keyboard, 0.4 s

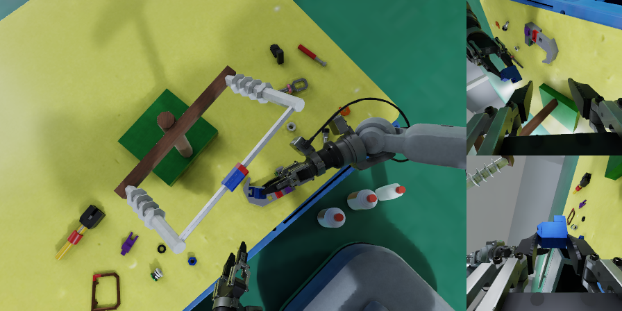R 71 799 73, -89 0 -46, -11 97 23, 38. L 8 800 -62, 16 64 75, -47 72 -51, 46. Camera 957, 0 98 19, 100 0 0

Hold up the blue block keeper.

R> x38 L> d6 r1 w9 i3 q10 l12 x1
